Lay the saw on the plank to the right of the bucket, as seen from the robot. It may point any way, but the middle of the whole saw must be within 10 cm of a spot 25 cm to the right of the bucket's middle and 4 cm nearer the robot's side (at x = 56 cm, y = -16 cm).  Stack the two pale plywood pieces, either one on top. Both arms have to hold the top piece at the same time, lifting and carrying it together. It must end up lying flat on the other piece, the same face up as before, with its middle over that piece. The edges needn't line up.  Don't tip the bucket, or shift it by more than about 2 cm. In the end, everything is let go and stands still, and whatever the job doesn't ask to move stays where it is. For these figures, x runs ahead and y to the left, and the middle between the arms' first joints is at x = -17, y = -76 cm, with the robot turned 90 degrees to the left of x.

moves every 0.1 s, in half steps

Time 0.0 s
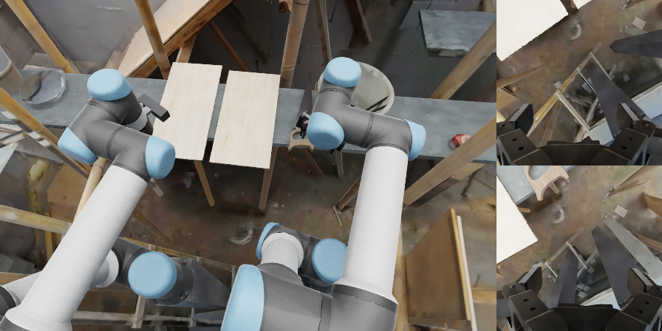C563 R546693359500600499580500439085 L424689353500600502576501436085

R503512512504498498500
R503524525508496496500
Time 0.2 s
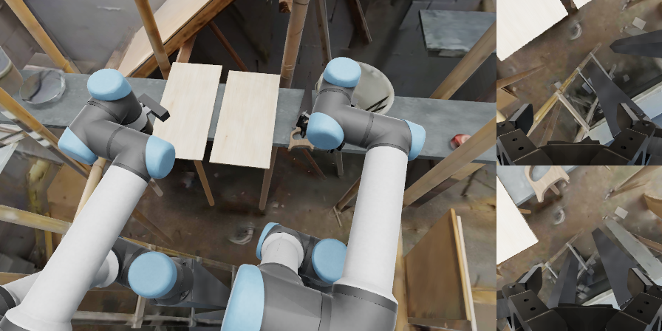C563 R546693360500600501580500440085 L424689353500600502576501436085

R506548548513492493500
R506564561517488491500
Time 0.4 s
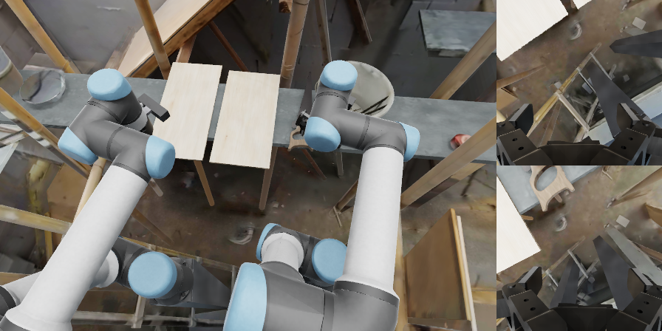C563 R547697365503600506581501442085 L424689353500600502576501436085

R508580575521486489500
R507586579524486489500
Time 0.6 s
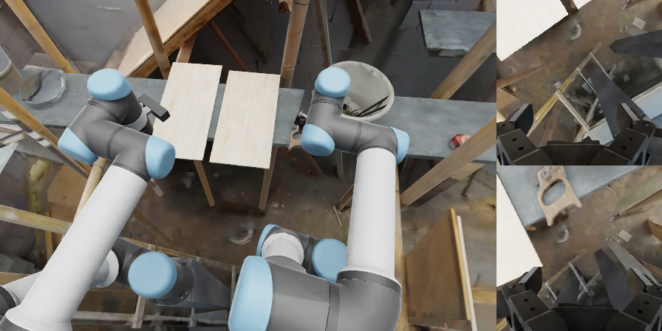C563 R548704372506599514584503446085 L424689353500600502576501436085

R508588580523486487500
R508588577523486487500
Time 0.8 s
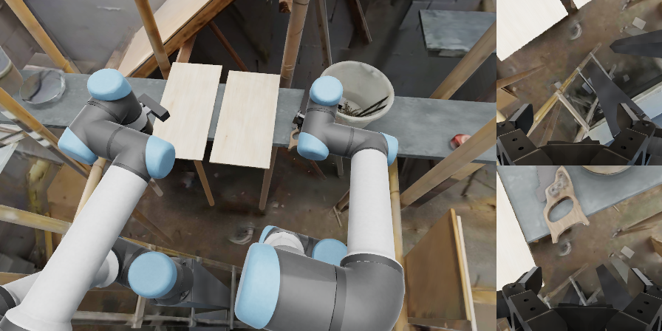C563 R549711380509597522586503450085 L424689353500600502576501436085

R509584573521486489500
R507584569521486489500
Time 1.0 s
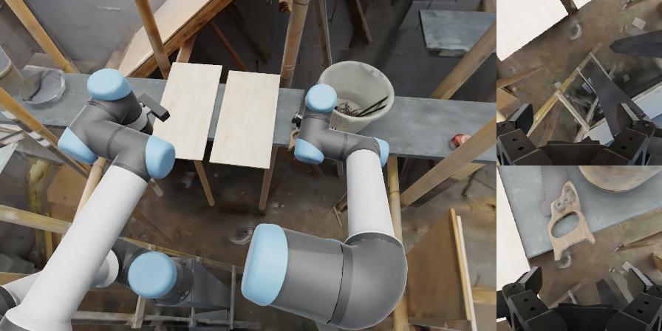C563 R550718387512595530588504454085 L424689353500600502576501436085

R505582568521486489500
R505580568520486488500
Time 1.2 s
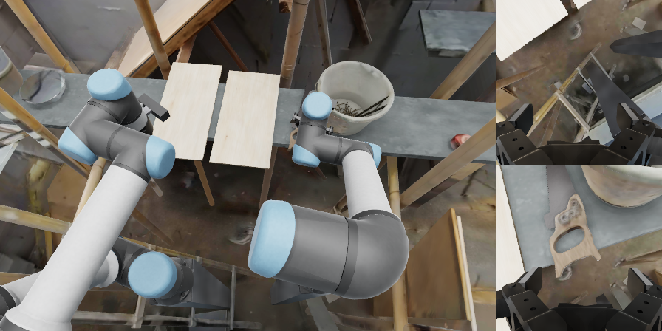C563 R551724394514591538591504458085 L424689353500600502576501436085

R507578566519486489500
R505578565519486489500
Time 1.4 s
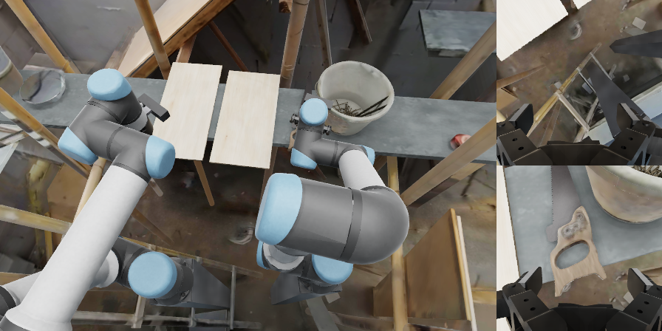C563 R552730401516588544592503462085 L424689353500600502576501436085

R505580565520488490500
R505580565520488490500
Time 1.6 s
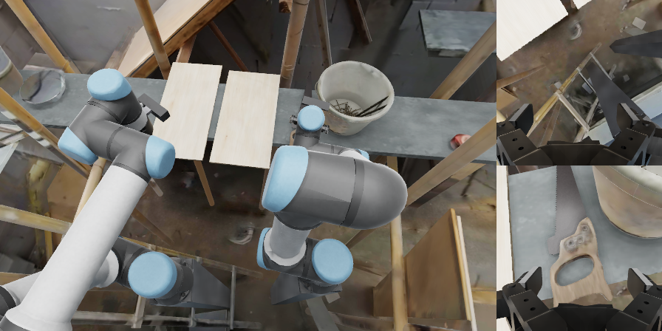C563 R552735406517585550594502465085 L424689353500600502576501436085

R504574559517488491500
R504570554516488490500
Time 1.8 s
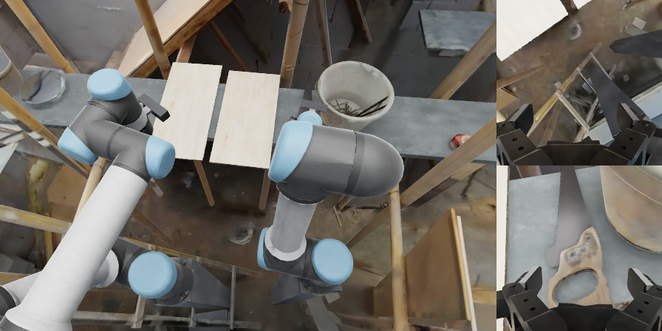C563 R553743414517580557595501469085 L424689353500600502576501436085

R501552541512490491500
R501540531509494495500
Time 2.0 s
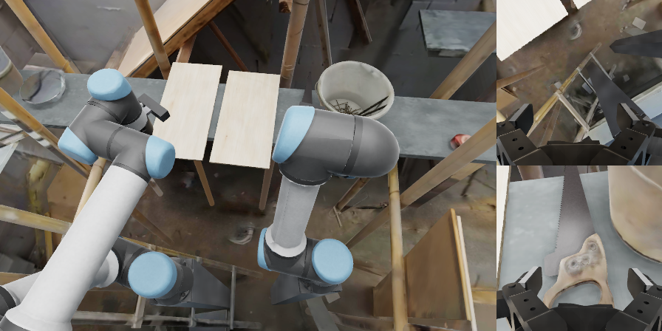C563 R553747417518578560596500471085 L424689353500600502576501436085

R499520514
R499512504
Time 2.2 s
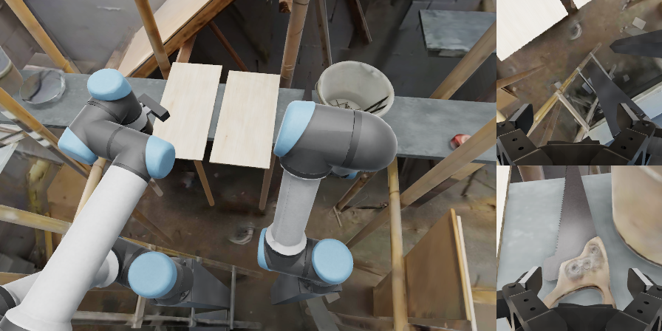C563 R554749419518576562596500472085 L424689353500600502576501436085

R498504499
R498504499
R497504498
R497504498
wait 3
R502512507
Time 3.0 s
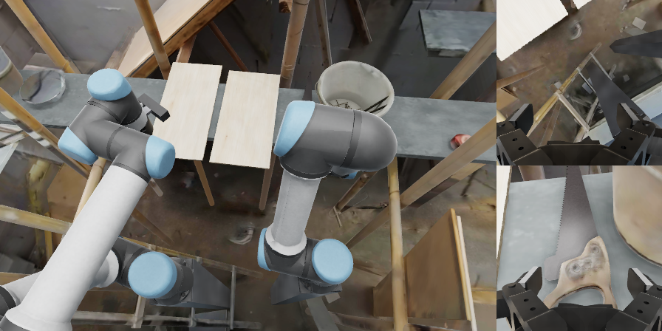C563 R553749419518576562596500472085 L424689353500600502576501436085

R502524517
R507538531500498500500
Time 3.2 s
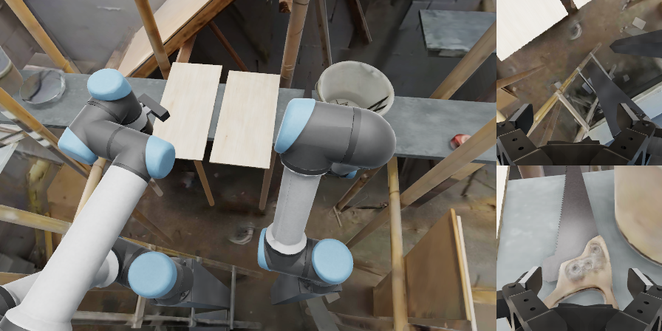C563 R554751420518577562596500472085 L424689353500600502576501436085

R508544539
R508544535
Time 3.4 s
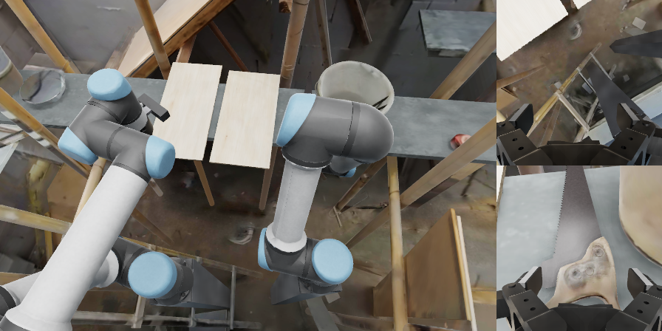C563 R554756424517577562596500473085 L424689353500600502576501436085

R508540529
R506532518
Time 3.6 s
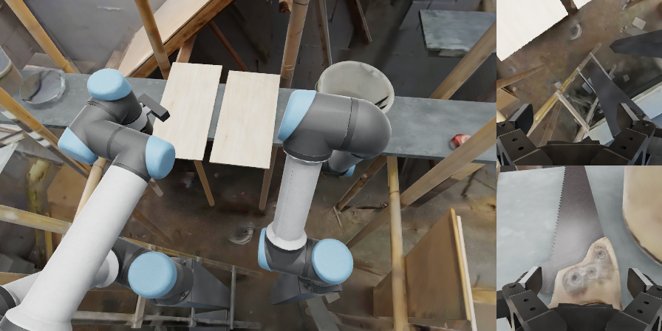C563 R555759425517577562596500473085 L424689353500600502576501436085

R505528517
R504514508
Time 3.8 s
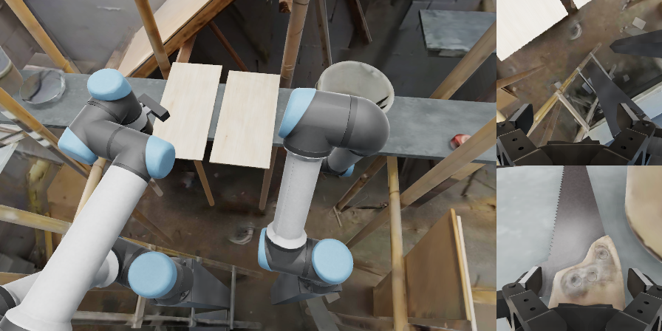C563 R555762427517577562596500473085 L424689353500600502576501436085

R502504507
R502496504
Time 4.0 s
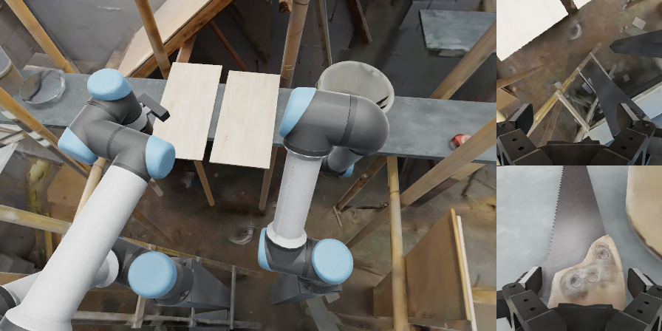C563 R555763427517577562596500473085 L424689353500600502576501436085

R502496504
R503496502
R503496502
R502498501
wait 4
R502498501500500500460
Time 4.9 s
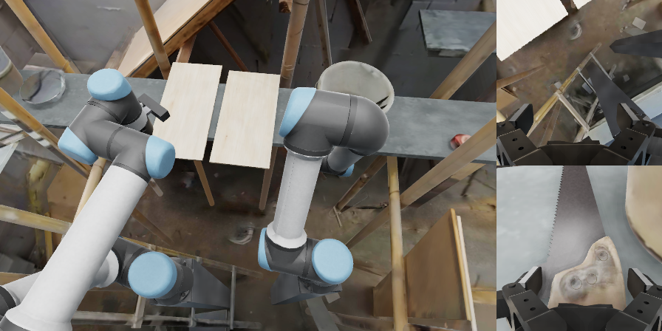C563 R555763427517577562596500473085 L424689353500600502576501436085

R502498501500500500460
R494488498500500500460
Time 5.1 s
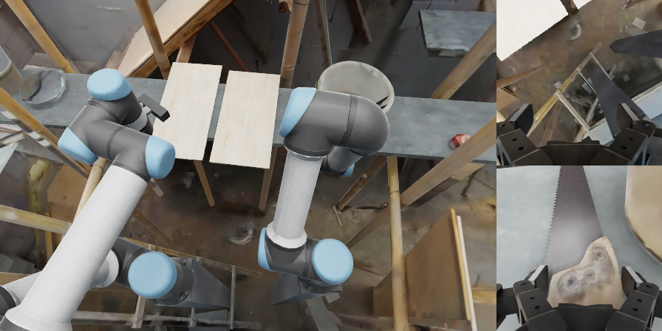C563 R555762427517577562596500473072 L424689353500600502576501436085

R488480493500500500460
R486476492500500500460
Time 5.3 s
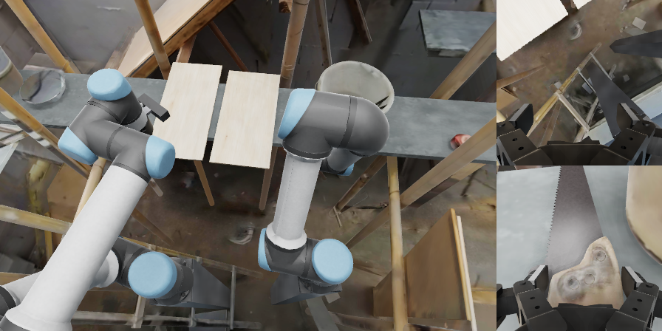C563 R554760427517576562596500473072 L424689353500600502576501436085

R486476489500500500460
R484476488
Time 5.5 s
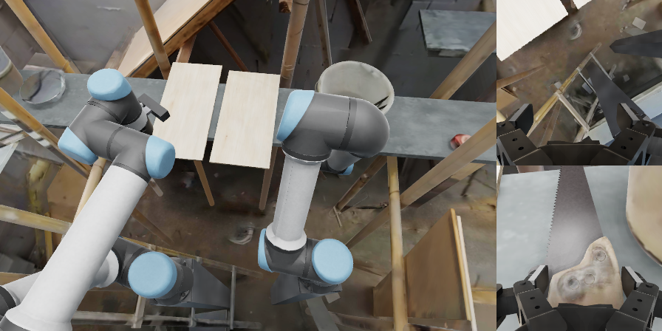C563 R553758427517576562596500473072 L424689353500600502576501436085

R484472485
R484472485
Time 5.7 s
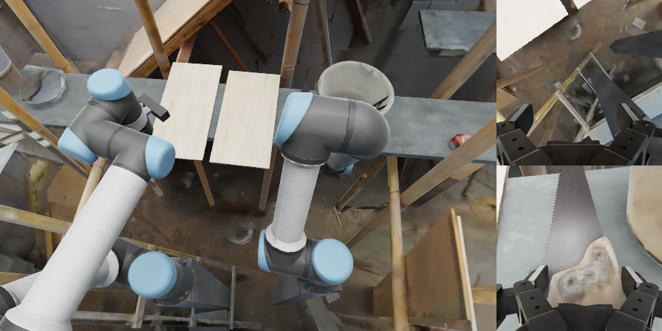C563 R552756426517576562596500473072 L424689353500600502576501436085

R484472485
R481474485
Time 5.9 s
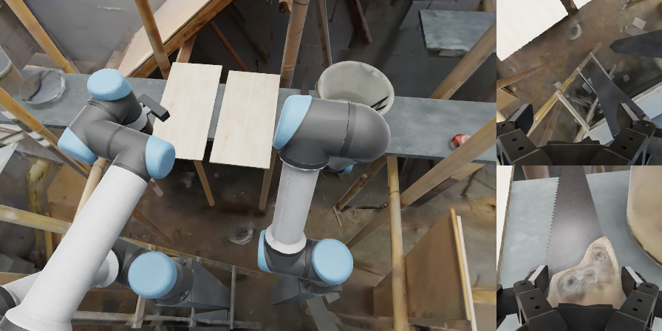C563 R551753425517576562596500473072 L424689353500600502576501436085

R483474486
R482474484
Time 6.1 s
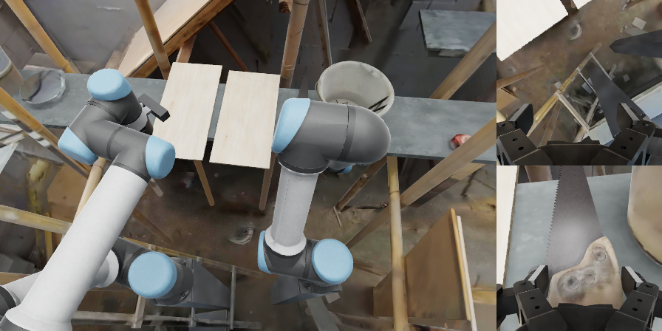C563 R550751424517576562596500473072 L424689353500600502576501436085

R485480486
R490490490
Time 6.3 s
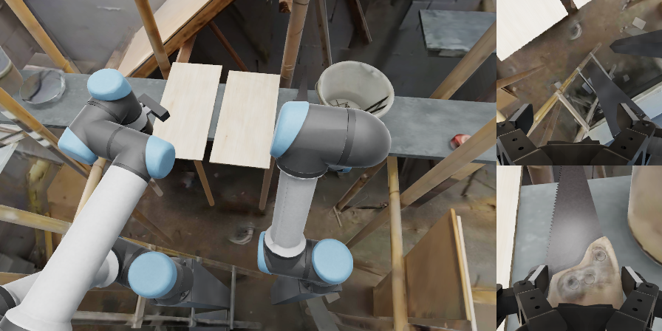C563 R548749423517576562596500473072 L424689353500600502576501436085

R497498495
R498500496
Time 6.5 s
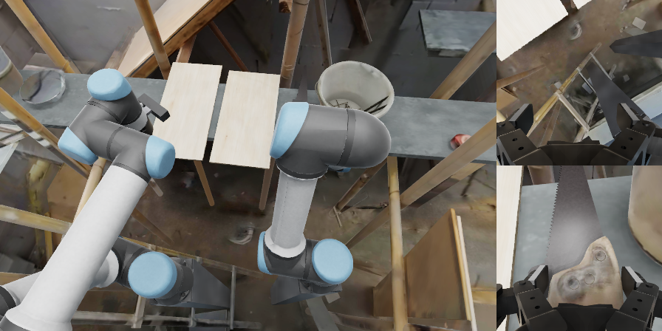C563 R548749423517576562596500473072 L424689353500600502576501436085

R498500496
R498502496
R498502496
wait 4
R494474495
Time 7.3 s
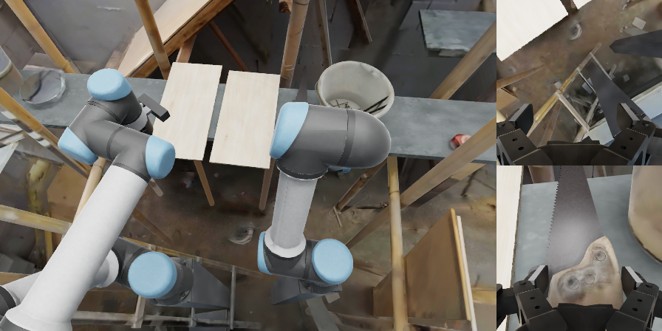C563 R548749422517576562596500473072 L424689353500600502576501436085

R487450490
R475408483
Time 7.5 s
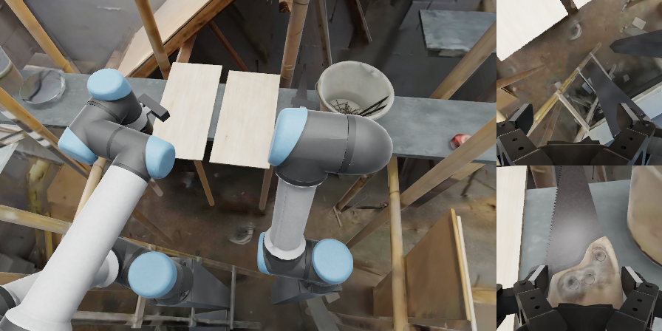C563 R546743421517577562596500473072 L424689353500600502576501436085

R469390478
R467362474
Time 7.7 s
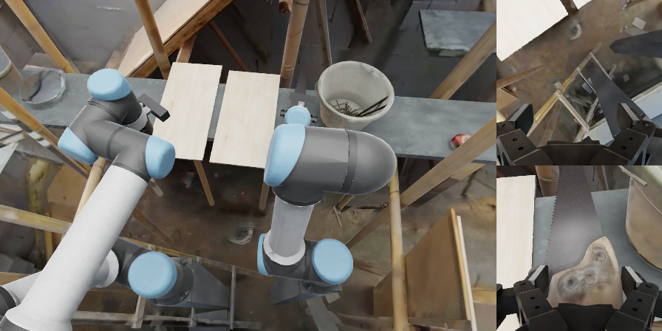C563 R544736420517577562596500473072 L424689353500600502576501436085

R469352475
R508352473500504500490
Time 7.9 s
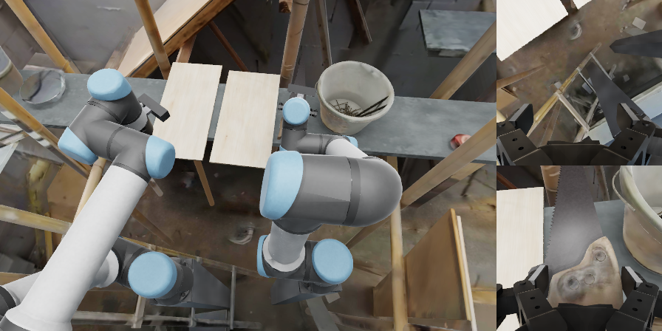C563 R541720416517577562596500473072 L424689353500600502576501436085

R547362473500508500490
R607408477502514501490
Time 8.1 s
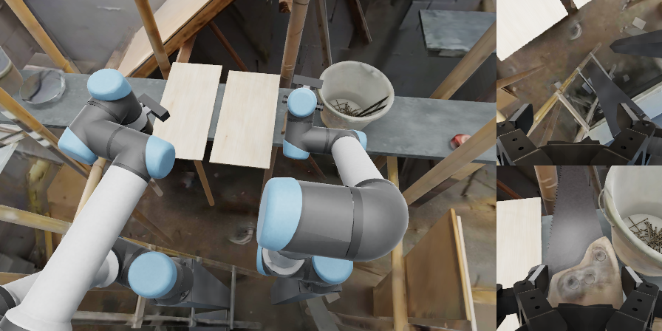C563 R546708413519577561595500470072 L424689353500600502576501436085

R636446485503516500490
R661484489501516498490
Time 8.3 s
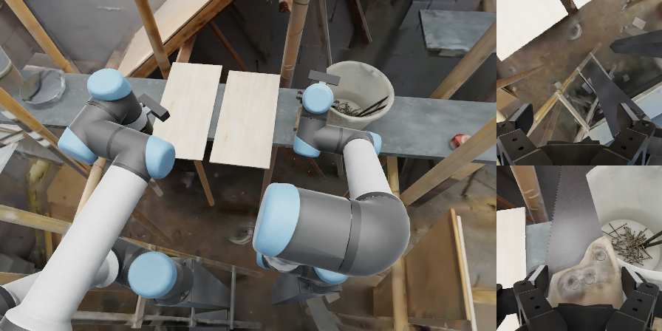C563 R559704412522577560594500465072 L424689353500600502576501436085

R661492489500516500490
R661500486500516500490
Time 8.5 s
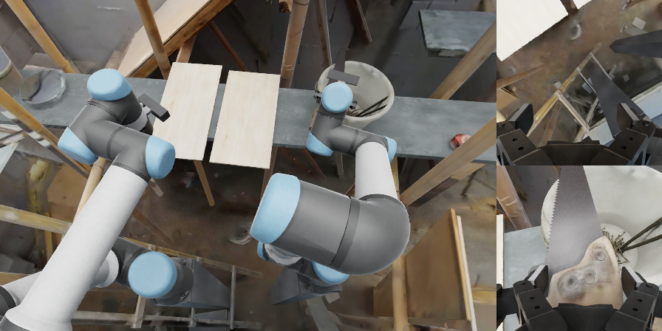C563 R574704411525577559592500461072 L424689353500600502576501436085

R661500486500516500490
R662500487500516500490
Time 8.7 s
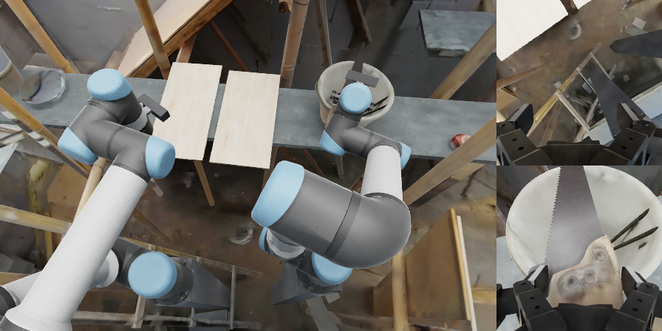C563 R584704410528576558590500457072 L424689353500600502576501436085

R664498489500516500490
R664500489500516500490
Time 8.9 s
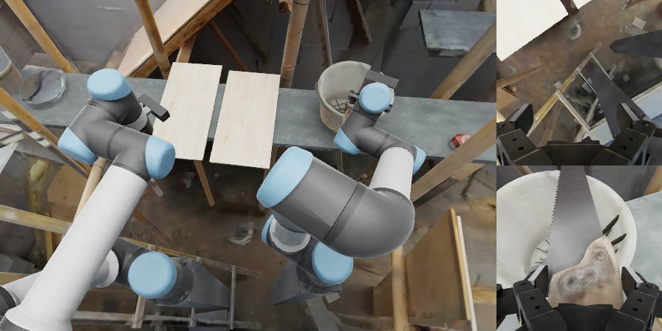C563 R599704408530577557588500452072 L424689353500600502576501436085

R664498489500516500490
R664498491500516500490
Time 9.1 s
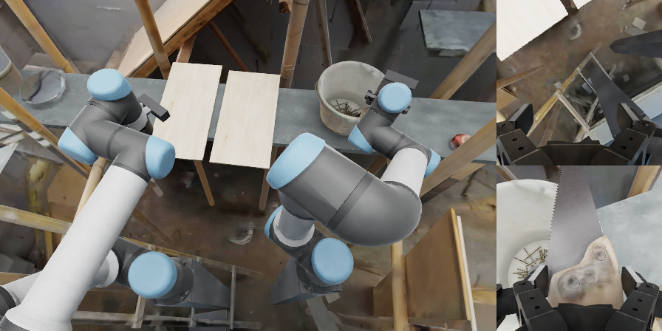C563 R617704407534577555585500447072 L424689353500600502576501436085

R664498491500516500490
R661516492500516500490
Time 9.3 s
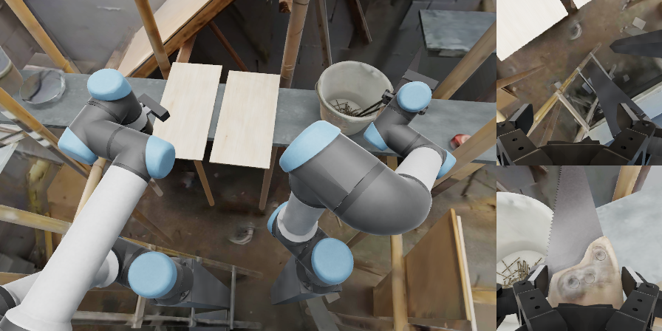C563 R631704406537577553582500443072 L424689353500600502576501436085

R658532489500516500490
R629578491500514500490
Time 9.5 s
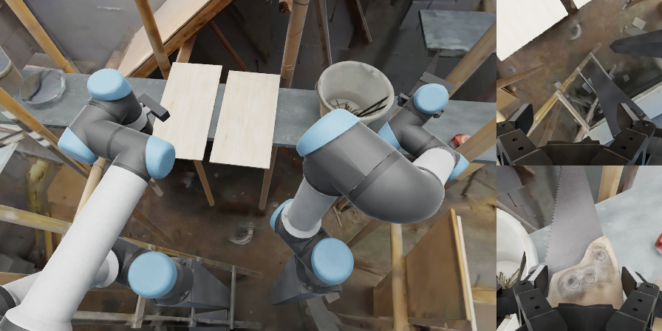C563 R645708405539577551579500439073 L424689353500600502576501436085

R603610495500510500490
R553644501
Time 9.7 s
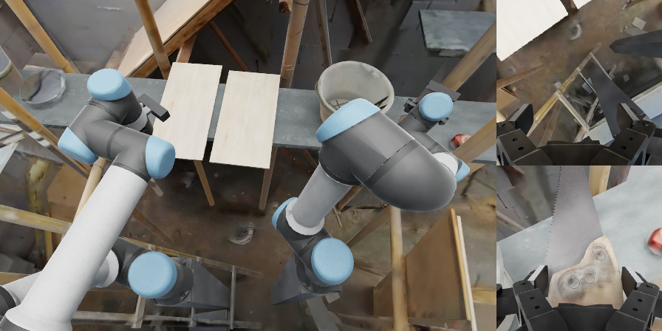C563 R653718404541576550577500436073 L424689353500600502576501436085

R524654501
R499658502
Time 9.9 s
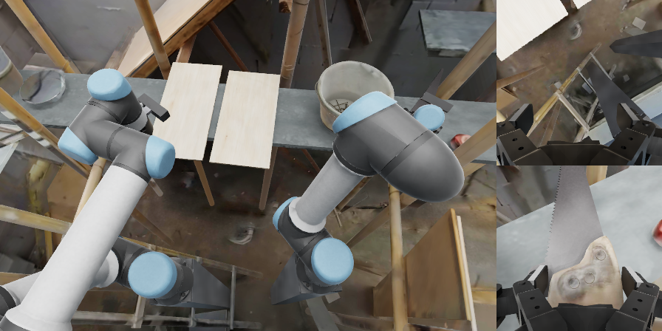C563 R654729405541576550577500436073 L424689353500600502576501436085

R496654502
R496630502
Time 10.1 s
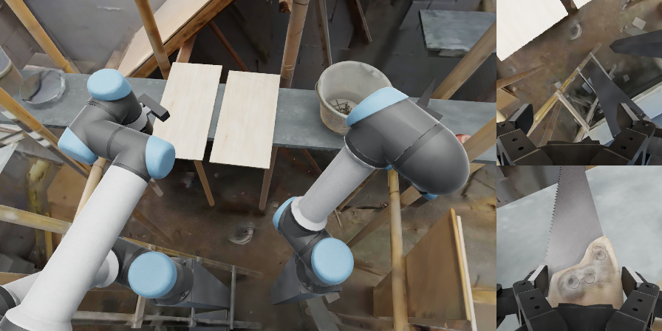C563 R654745405541576550577500436073 L424689353500600502576501436085

R494608501
R497574500
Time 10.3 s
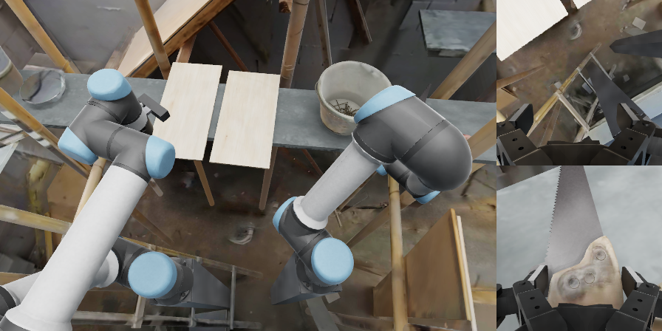C563 R654753405541576550577500436073 L424689353500600502576501436085

R497558500
R498540499
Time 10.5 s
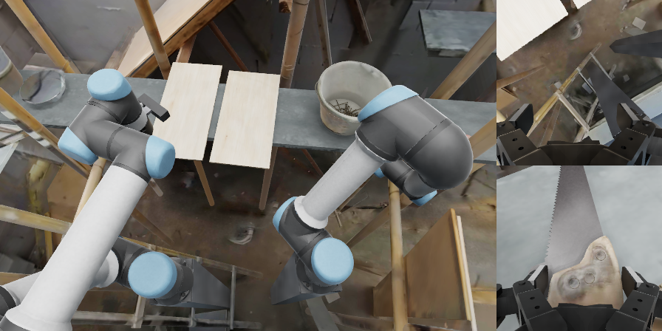C563 R653758405541576550577500436073 L424689353500600502576501436085

R500536500
R500522500500500500514
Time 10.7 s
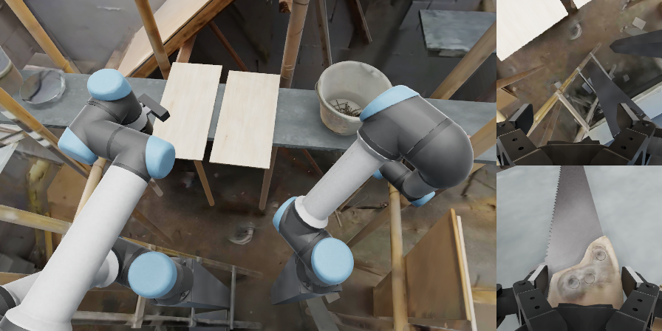C563 R653760405541576550577500436073 L424689353500600502576501436085

R500516500500500500513
R502506501500500500513
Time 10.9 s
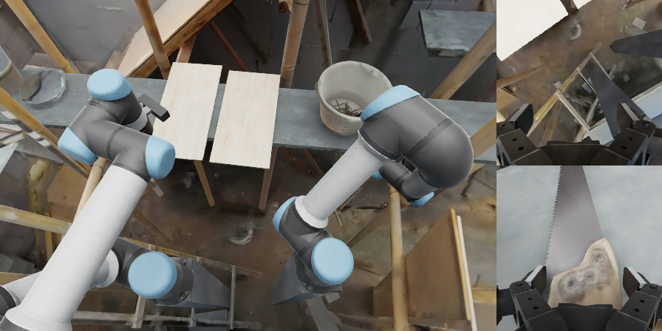C563 R653761405541576550577500436077 L424689353500600502576501436085

R500506500499500502509
R500506500
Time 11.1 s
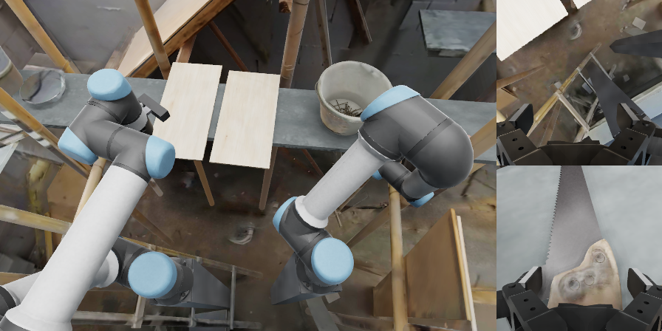C563 R653761405541577550577500436085 L424689353500600502576501436085

R500504500
hold
